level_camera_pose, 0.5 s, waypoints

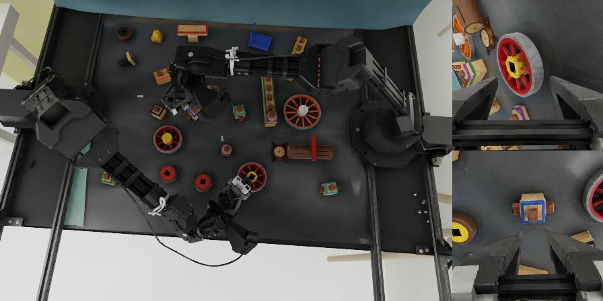R -86 727 347, 0 100 1, -75 0 -67, 24. L 51 770 115, 55 62 56, -43 78 -45, 56. Camera 811, 1 96 27, 100 -1 0
R479682337500600501425500433024 L513692279555562556457578455056

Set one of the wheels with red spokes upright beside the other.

R479682337500600500425500433024 L513694279554562557457578456056
